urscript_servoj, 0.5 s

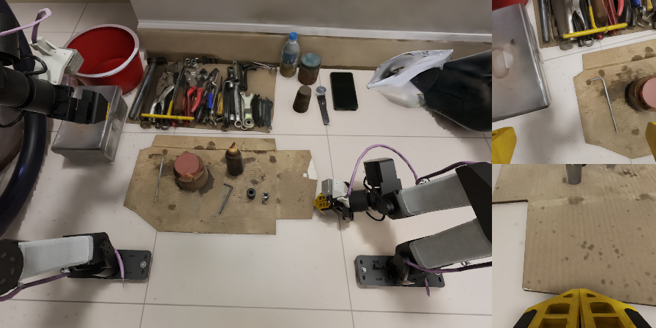R joints 14 90 11 17 -51 -57, 173 -182 12, 9 83 -54, 99 -10 2, 0. L joints 6 74 89 -77 9 16, 278 366 297, 48 -10 -87, -20 -98 0, 94. Camera -80 2 736, 46 3 -89, 2 -100 -2
servoj([0.2523, 1.5660, 0.1975, 0.2984, -0.8978, -0.9900]) # right
rq_move(255) # right
servoj([0.1119, 1.2876, 1.5509, -1.3469, 0.1508, 0.2755]) # left
rq_move(2) # left

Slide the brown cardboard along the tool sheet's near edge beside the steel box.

servoj([0.4248, 1.6419, 0.1880, 0.5340, -0.7524, -0.7264]) # right
rq_move(0) # left
